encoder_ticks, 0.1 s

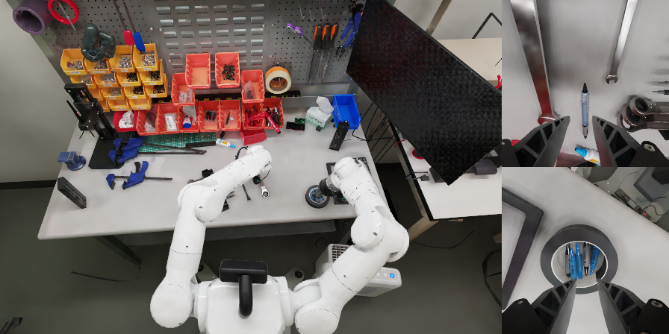R joints 57 -61 -88 -87 -72 -33 -37, 500 -293 76, 21 15 -97, -60 80 0, 23. L joints -31 -99 57 -59 -28 -10 -55, 611 41 57, 39 21 -90, -47 88 0, 24. Camera -103 -26 1216, 53 3 -85, 6 -100 0
2695,1358,1047,1058,1224,1678,1631,23,1698,926,2699,1375,1729,1930,1419,24

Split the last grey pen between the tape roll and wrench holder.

2695,1358,1047,1058,1224,1678,1631,24,1702,925,2699,1375,1730,1931,1421,24
